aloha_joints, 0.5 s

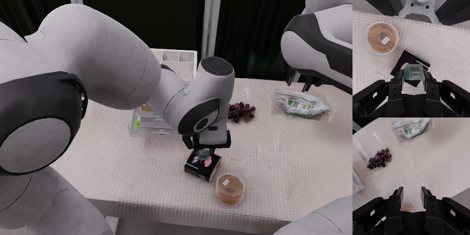R joints 31 -39 -24 -145 -24 114 5, 395 -252 357, 15 -9 -99, -50 -87 0, 32. L joints -34 -9 -10 -154 -2 144 85, 296 -29 153, 0 1 -100, -14 99 1, 31. Camera -197 3 910, 62 6 -78, 10 -99 0
[-0.593, -0.162, -0.167, -2.686, -0.034, 2.520, 1.480, 0.37, 0.545, -0.687, -0.423, -2.536, -0.420, 1.997, 0.087, 0.37]

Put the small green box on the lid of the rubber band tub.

[-0.669, -0.100, -0.259, -2.623, -0.040, 2.522, 1.411, 0.00, 0.545, -0.687, -0.423, -2.536, -0.420, 1.997, 0.087, 0.38]
